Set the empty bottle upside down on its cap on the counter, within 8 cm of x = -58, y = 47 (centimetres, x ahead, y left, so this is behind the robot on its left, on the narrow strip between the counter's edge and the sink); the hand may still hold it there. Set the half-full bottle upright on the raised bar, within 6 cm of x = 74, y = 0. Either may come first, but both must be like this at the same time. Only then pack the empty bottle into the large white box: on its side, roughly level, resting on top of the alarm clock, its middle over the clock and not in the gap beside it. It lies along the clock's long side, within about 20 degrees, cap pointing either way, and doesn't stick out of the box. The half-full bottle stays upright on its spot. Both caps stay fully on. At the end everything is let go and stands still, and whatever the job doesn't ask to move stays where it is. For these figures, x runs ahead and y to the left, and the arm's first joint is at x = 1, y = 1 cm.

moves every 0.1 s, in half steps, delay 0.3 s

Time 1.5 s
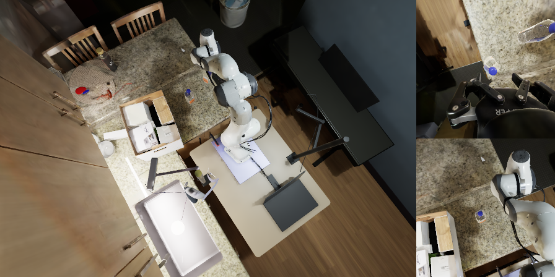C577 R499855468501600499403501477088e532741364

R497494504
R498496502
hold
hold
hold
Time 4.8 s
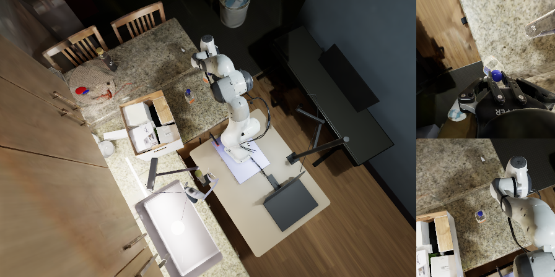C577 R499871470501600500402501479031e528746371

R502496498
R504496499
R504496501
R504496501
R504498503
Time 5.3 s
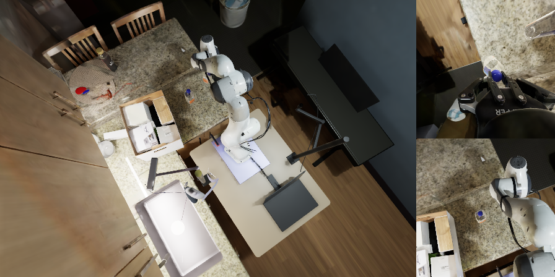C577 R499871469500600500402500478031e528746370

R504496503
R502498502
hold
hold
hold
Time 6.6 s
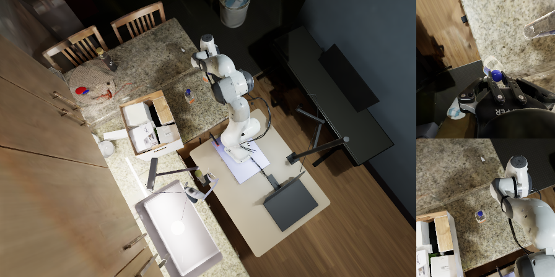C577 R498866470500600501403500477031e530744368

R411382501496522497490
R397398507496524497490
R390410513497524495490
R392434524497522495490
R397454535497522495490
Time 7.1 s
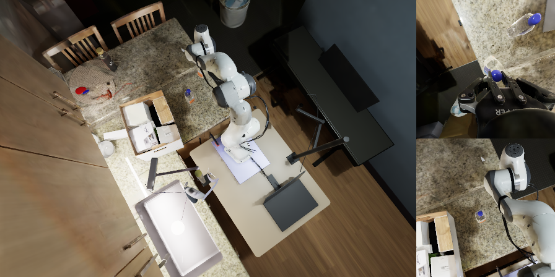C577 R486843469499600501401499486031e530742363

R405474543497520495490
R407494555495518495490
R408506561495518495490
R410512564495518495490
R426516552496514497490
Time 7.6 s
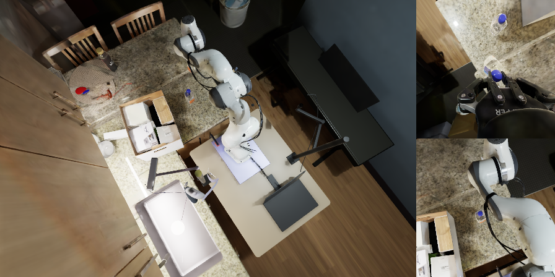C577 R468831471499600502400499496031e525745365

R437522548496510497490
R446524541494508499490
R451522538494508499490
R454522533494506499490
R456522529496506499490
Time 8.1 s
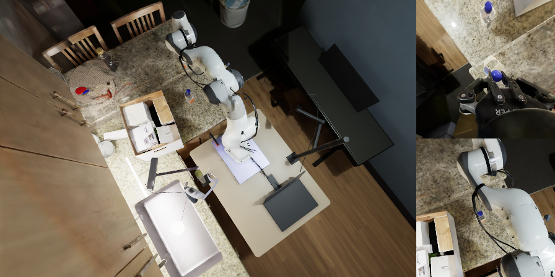C577 R459832479500600502400500502031e518752373

R459520523496506501490
R462520520496506501490
R465518516494506501490
R465518514494504501490
R467518513494504501490
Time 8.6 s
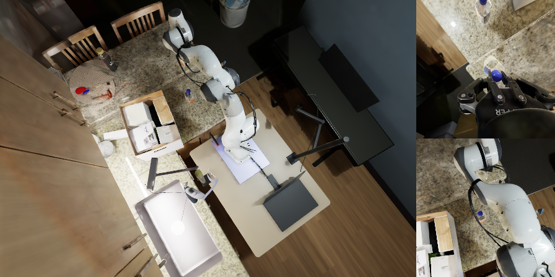C577 R455834484501600502400501504031e514758379

R470518509494504501490
R475516506494504501490
R477514502494504501490
R480512501496504501490
R480512499496504501490
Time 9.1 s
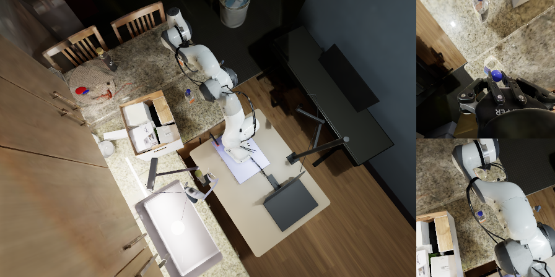C577 R453835486501600502400501504031e513762381

R480512499496504501490
R482510499
R486504502
R489500502
R494494501
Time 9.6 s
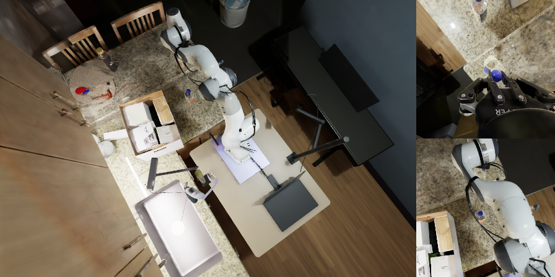C577 R452836486501600500400501505031e512763382

R500494500
R502496500
R506498501
R506500499
R504500499
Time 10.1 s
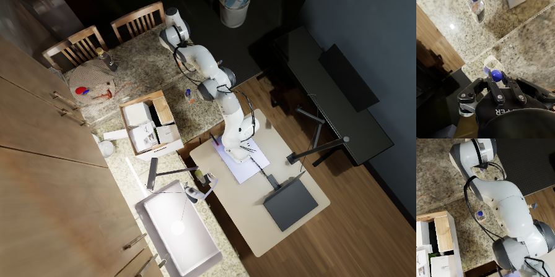C577 R449837487500600500400500505031e511766383

hold
hold
hold
hold
hold
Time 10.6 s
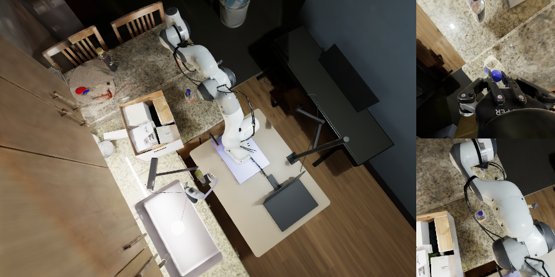C577 R450836487501600500400501506031e511766383

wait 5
R502506498
R502512498
R500514498
R500516500
R497518504
R497516506
R495518507
R495518507
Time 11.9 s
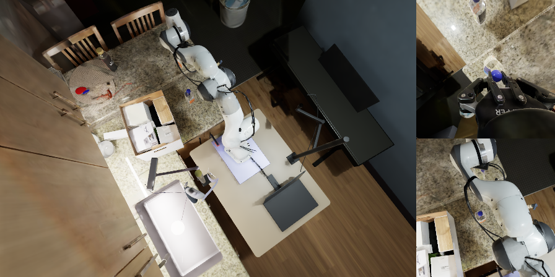C577 R451839486502600498400502506031e511766383

R495518507
R495520507
R495520507
R495524507
R495530505
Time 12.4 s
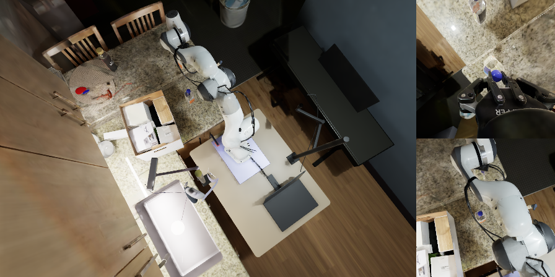C577 R451842486502600498400502506031e511766383

R500500500500500500490
hold
hold
hold
R500500500500500500517
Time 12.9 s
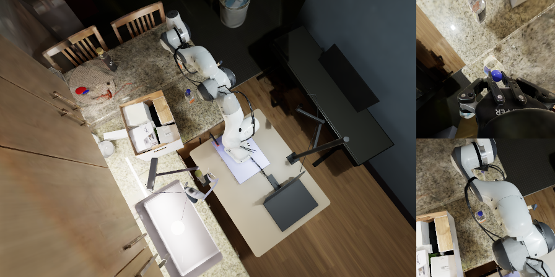C577 R451842486502600499400502506031e511765383

R500500500500500500517
R500500500500500500517
R500502500500500500511
hold
hold
hold
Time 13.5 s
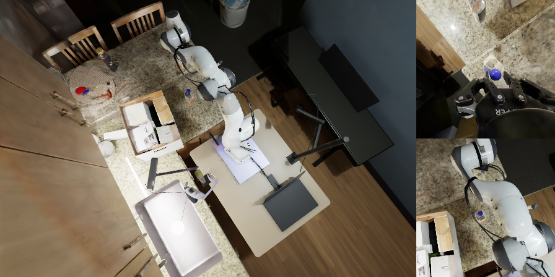C577 R451841486501600499400501506049e511765383

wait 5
R498492500500500500522
R498480502500500500522
R500458502505502495537
R500436502510504488527
R510420479516508478518
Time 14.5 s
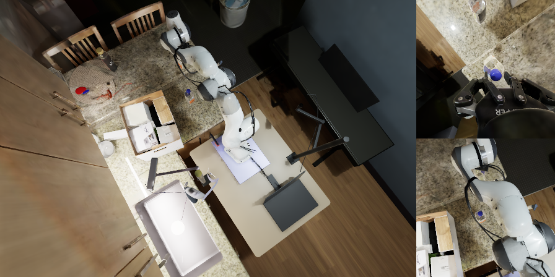C577 R451841486502600498400502506061e510765382

R520412457519512471508
R532422434510512475500
R542434420501512482500
R555444416494512489500
R551464442495508493500
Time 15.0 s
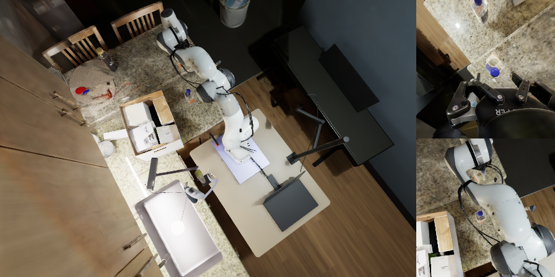C577 R451830481512599505401511510088e510761378

R553472438490508496500
R555478430486508498500
R555478416482510501500
R540482434486508502500
R541486430481510507500
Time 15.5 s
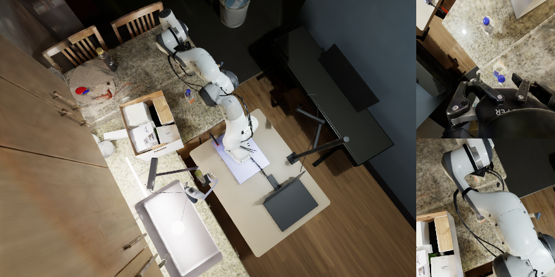C577 R459822469516599498402516514088e514752370

R546492425474512510500
R545498429474512510500
R547504429469512515500
R547512427464514518500
R544520433461514524500
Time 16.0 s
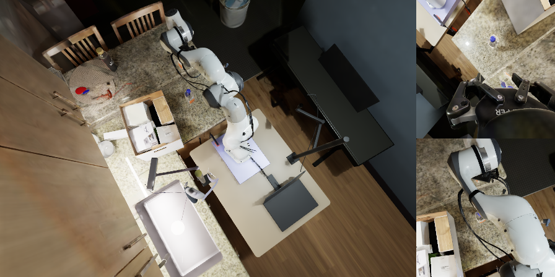C577 R465821458513598485403516517088e519747366

R543526440461514526500
R535530449461516528500
R528534456461516528500
R522538465462518530500
R517542472464518530500
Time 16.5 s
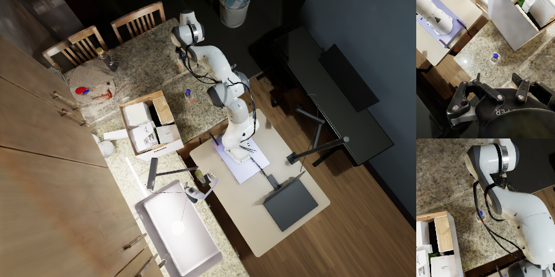C577 R473824446499592461404509525088e524745366

R513550482464518530500
R511554486464518530500
R508560489464520530500
R508564491464520530500
R508570491464520530500
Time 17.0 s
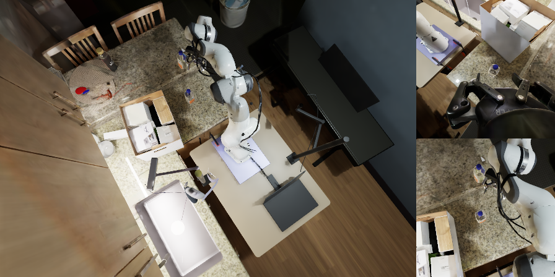C577 R477832439476577441407499536088e528746371

R508574491462520530500
R506580491463522528500
R504584490463522528500
R501588494463522526500
R499590496463524526500
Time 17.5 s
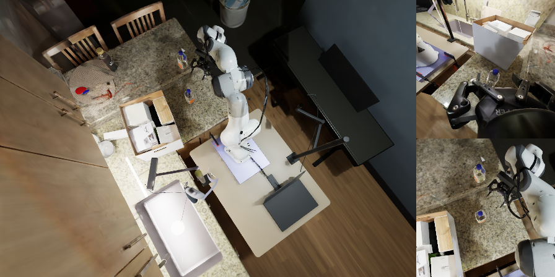C577 R479846435452552430415492552088e530754381

R496568499474516520500
R495568503475516518500
R493568505477516516500
R490566508477516516500
R494566511479514515500
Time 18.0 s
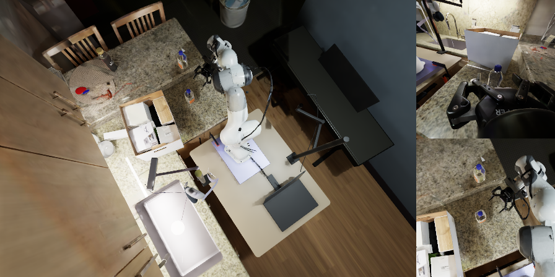C577 R480862434436530430425493566088e532765392

R495558515482510511500
R495548519486508510500
R494536521490506508500
R492528521493504507500
R495522519493502507500
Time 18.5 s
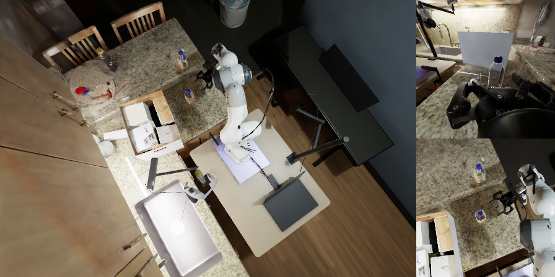C577 R479873433428519433432498573088e533773398

R495518517493502507500
R495518517493502507500
R495518517493502505500
R495518517493502505500
R495512515495502505500
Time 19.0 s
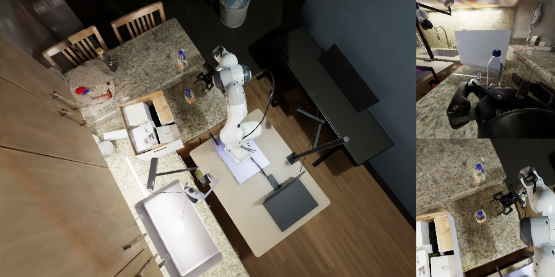C577 R479879434425514435435499576088e534779402

R496506513495502505500
R498500514
R498498514
R498496512
R496498511
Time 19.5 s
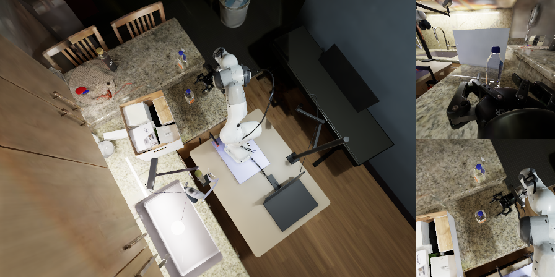C577 R478882435424512436436500577088e534782403

R498500510
R499502506
hold
hold
hold
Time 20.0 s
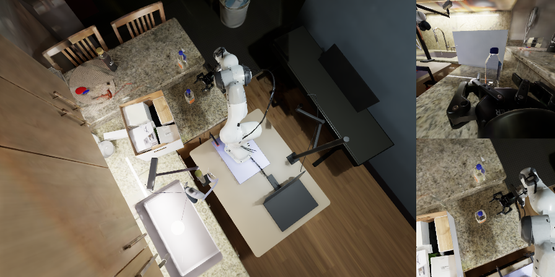C577 R478881436423510437436499577088e535783404

hold
hold
hold
hold
R485514483
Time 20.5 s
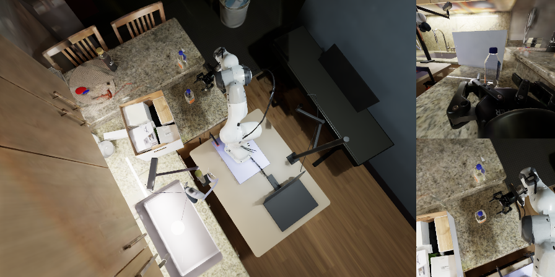C577 R478881437423509436436500577088e535785404

R468528472
R452540459
R444552450
R438552447
R441546451
R456536464506504499500
R463526469506506499500
R470520475506506499500
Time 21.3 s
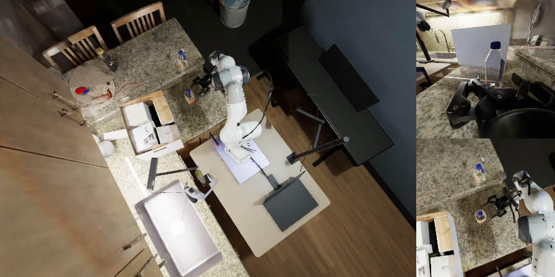C577 R470887430425508434434502575088e532786404

R472518477506508501500
R475514479506506501500
R477512482506506501500
R479510482506506499500
R480510484506506499500
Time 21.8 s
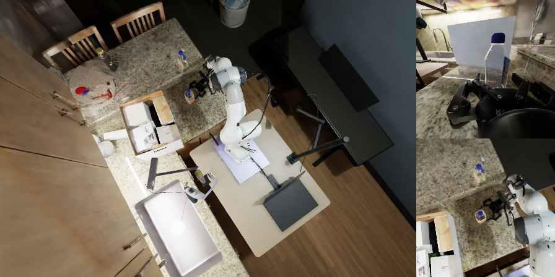C577 R463891424426508433433502575088e529787404

R482510485506506499500
R482508485506506499500
R482506485506508499500
R486506487506508499500
R490504490508506499500
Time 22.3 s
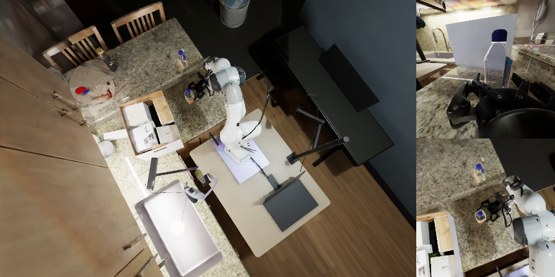C577 R460891422426508433433502574088e527787403

R493502493508506499460
R495502493508506499460
R495502493506506499460
R495502493506506499460
R497500493506506499460
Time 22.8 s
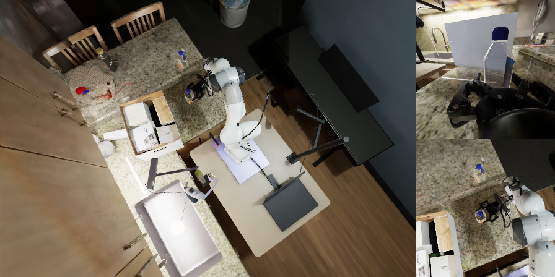C577 R459892421426508433433502575075e527787403

R499500494504504499460
R501500496502502498460
R502500498500500498460
hold
hold
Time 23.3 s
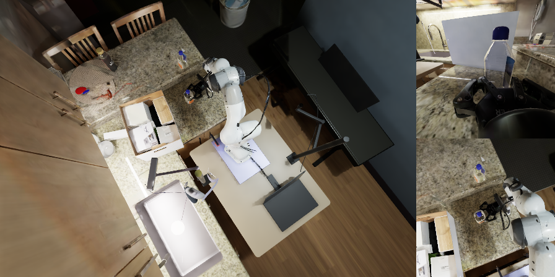C577 R458892421424510436435500576055e527785402

hold
hold
hold
hold
hold
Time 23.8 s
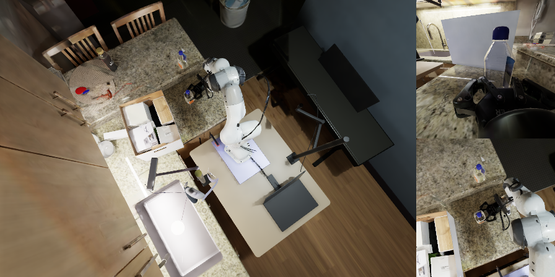C577 R459892420424511436436500577055e526783401

hold
R500488502
R500476502
R499430494500496500490
R500386488503490496490
R499360457508478489490
R502350427513464482490
R502358393518456481490
R501370374520452479490
R506386361520450481490
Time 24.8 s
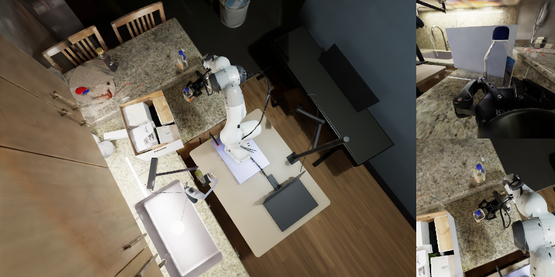C577 R458876419429514430430498571055e526773395

R510396358520450481490
R512402358521452483490
R514404360523452484490
R516404363525452486490
R515402365525452486490
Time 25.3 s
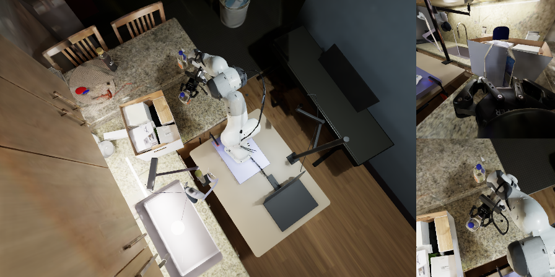C577 R455856399454528416412498548055e524754379

R514400371527454486490
R514400374529456487490
R515400381531458487490
R514398383530458489490
R514398387532460489490
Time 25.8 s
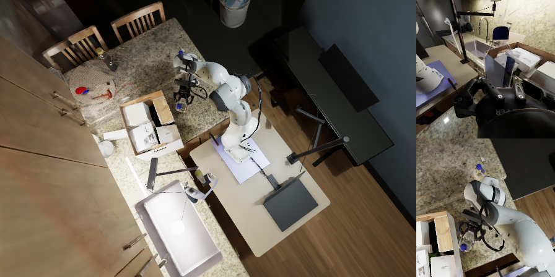C577 R454835372486543411401498515055e527740356

R513400391534462490490
R512402393537464488490
R510400394539464488490
R508400398540464491490
R503398401540464491490
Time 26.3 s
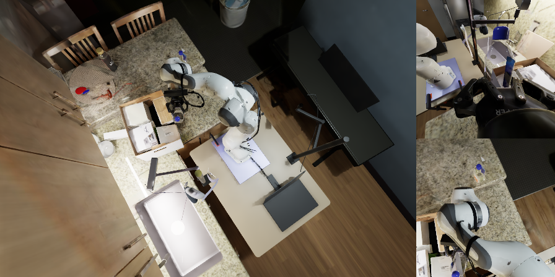C577 R454814348510558419401502489055e535734337

R501400401542466493490
R499402402544466493490
R495404402545466496490
R490404403547466496490
R483404402547466500490
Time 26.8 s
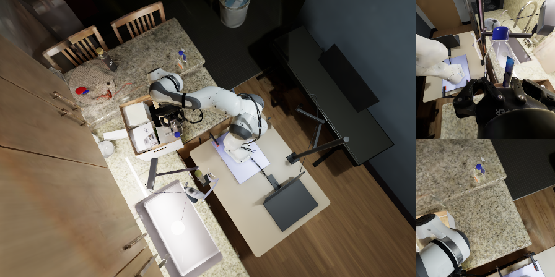C577 R455795325529574439406509467055e543732324

R474404402546464502490
R468404401544464506490
R460402400543464509490
R455402399538466515490
R451400396533468518490
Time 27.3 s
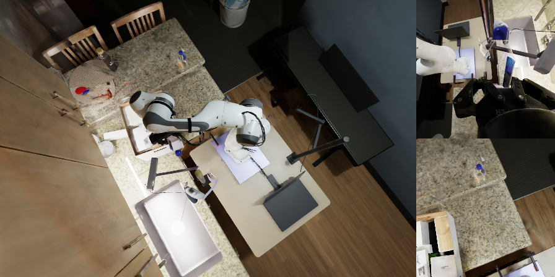C577 R456778302537588470415519450055e544733319

R451400394528470523490
R454400391526472527490
R464414400520476526490
R473426408516482523490
R477438419512486522490
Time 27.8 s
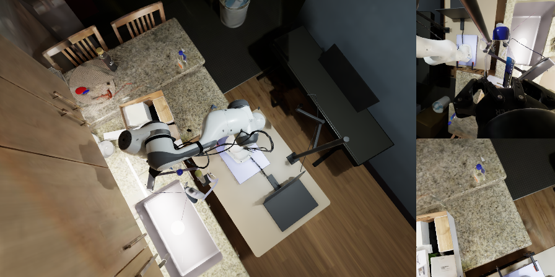C577 R453764282529596498424522438055e537734319

R477454443505492515490
R486462443505494515490
R494464440505496517490
R504464430508494522490
R504470442507496517490
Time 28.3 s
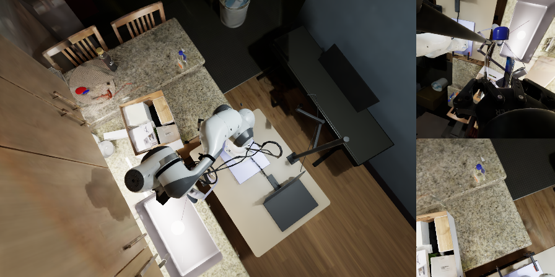C577 R453752264511598516430519431055e526736316

R514472442507496519490
R518472440506498521490
R523472435510498524490
R517476448507498517490
R523478447507498517490
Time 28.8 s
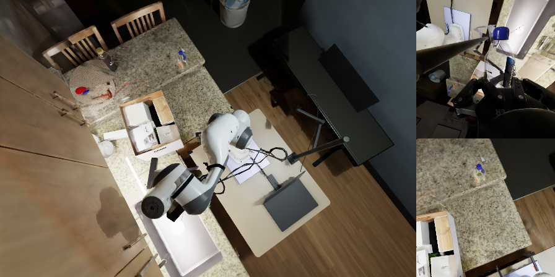C577 R458747251496597524431515429055e524738310

R527480448507500519490
R534480443508500522490
R527484452505502517490
R534488453507504517490
R538490458509506518490
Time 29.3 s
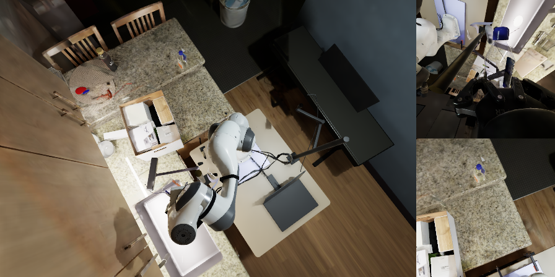C577 R467743240479592533432510427055e526740302

R544492457511506520490
R535496461509506516490
R534500469508508512490e513530437
R526504480509512508490
R519508485507512505490
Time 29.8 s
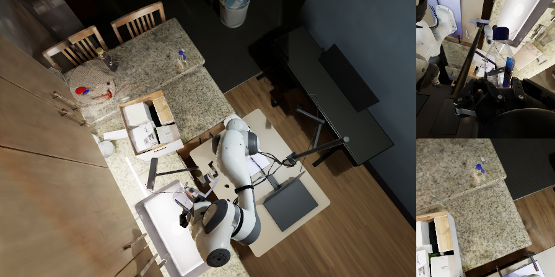C577 R480740232466585540431507428055e530742294

R515512486506512503490e509528451
R510512488504510503490
R506510491502510502490
R503508492502510502490
R501506494502508500490
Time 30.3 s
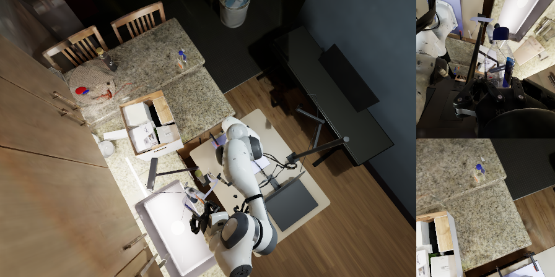C577 R487740229462579547429507430055e534745287

R499508494502508500490
R499510492502508500490
R495510493500506500490
R491510494498506498490
R486508498498506498490e495516481
